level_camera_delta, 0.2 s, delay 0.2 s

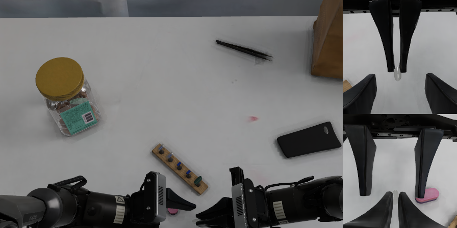R 17 800 224, -89 45 -2, -3 -1 100, 6. L -13 804 220, 84 55 1, 1 1 -100, 53. Camera 881, -5 87 48, 100 5 0

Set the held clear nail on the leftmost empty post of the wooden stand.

R500500500500500500498 L499501504500498501501
